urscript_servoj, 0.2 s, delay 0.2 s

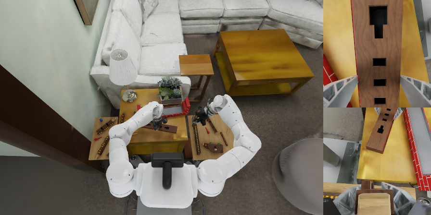R joints -23 -36 14 -69 20 -1 76, 455 -236 208, -4 49 -87, 100 9 0, 24. L joints 29 -72 -9 -61 14 29 -73, 470 54 80, -1 -4 -100, -98 22 0, 58. Camera -98 8 1389, 50 1 -87, 0 -100 -1
servoj([-0.4020, -0.6247, 0.2480, -1.2014, 0.3512, -0.0185, 1.3334]) # right
rq_move(198) # right
servoj([0.5147, -1.2566, -0.1651, -1.0564, 0.2494, 0.5066, -1.2799]) # left
rq_move(119) # left

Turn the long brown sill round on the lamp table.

rq_move(255) # right
servoj([0.4926, -1.1218, -0.0773, -1.3489, 0.2473, 0.3636, -1.2761]) # left
rq_move(216) # left
